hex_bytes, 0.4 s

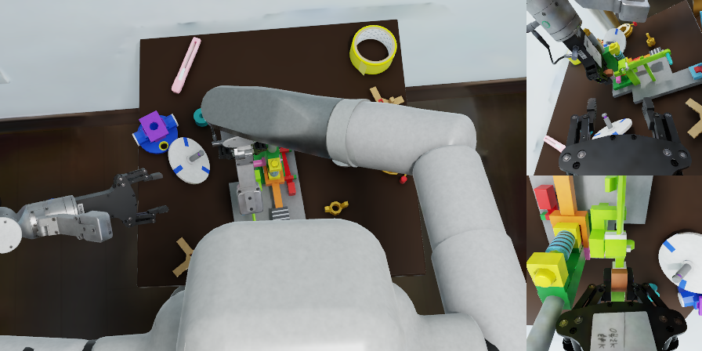R -38 1192 394, 1 100 8, -98 3 -18, 15. L -187 1100 292, 91 28 30, 13 50 -85, 53. Camera 1291, 0 96 28, 100 0 0

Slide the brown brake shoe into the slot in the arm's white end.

8077FE8037F17FF805FF1800800800800800800395
